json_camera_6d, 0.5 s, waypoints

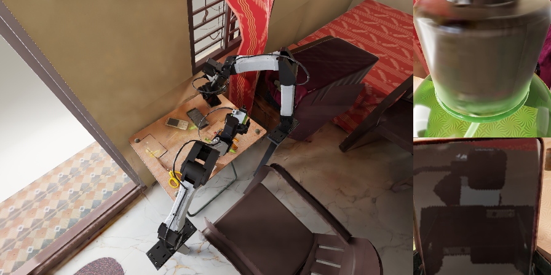R 20 -233 1109, -33 35 87, 83 -33 45, 77. L 181 -106 1060, 47 -59 66, 87 41 -25, 80. Camera 946, 0 -53 -85
{"right": {"position": [0.020, -0.233, 1.109], "rotation": [-0.447, -0.876, 0.180, 0.830, -0.331, 0.450], "gripper": 0.077}, "left": {"position": [0.181, -0.106, 1.060], "rotation": [0.124, -0.694, -0.709, 0.874, 0.415, -0.253], "gripper": 0.080}}

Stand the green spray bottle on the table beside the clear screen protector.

{"right": {"position": [0.020, -0.233, 1.109], "rotation": [-0.448, -0.876, 0.181, 0.830, -0.332, 0.449], "gripper": 0.036}, "left": {"position": [0.181, -0.106, 1.060], "rotation": [0.125, -0.695, -0.708, 0.874, 0.415, -0.253], "gripper": 0.024}}
